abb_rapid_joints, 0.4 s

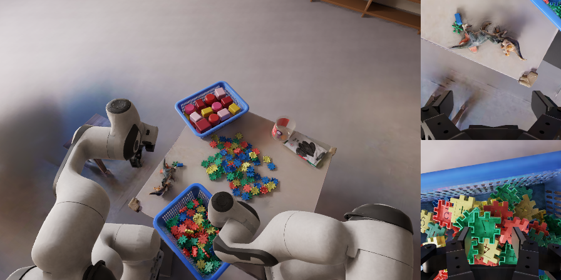R joints 50 -21 24 -170 17 150 64, 115 -13 116, -1 0 -100, -79 -61 0, 46. L joints 0 -41 -1 -153 1 113 46, 333 306 309, 2 2 -100, -100 4 -2, 85. Camera -119 24 1217, 51 1 -86, 4 -100 1
T_ROB_R: MoveAbsJ [49.8,-21.1,23.6,-170.4,17.2,150.0,64.1], vmax, fine, tool0;
T_ROB_R: g_MoveTo 45.6;
T_ROB_L: MoveAbsJ [-0.4,-41.1,-0.5,-153.2,0.5,113.0,46.1], vmax, fine, tool0;
T_ROB_L: g_MoveTo 84.9;

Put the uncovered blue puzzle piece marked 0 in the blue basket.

T_ROB_R: MoveAbsJ [49.2,-21.3,23.8,-170.6,17.3,150.0,63.4], vmax, fine, tool0;
T_ROB_R: g_MoveTo 45.8;
